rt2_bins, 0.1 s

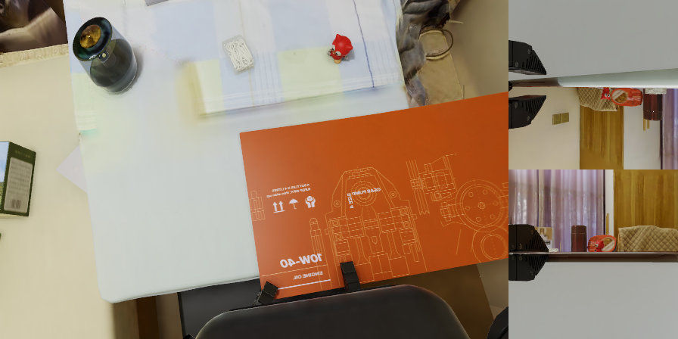R 86 -166 1, 100 0 0, 0 0 -100, 2. L 72 4 -1, 79 -62 -1, 1 -1 100, 28. Camera 170 20 774, 20 -3 -98, -16 -99 0

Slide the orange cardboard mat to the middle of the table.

0 128 128 128 128 128 128 255 129 127 129 128 127 128 255
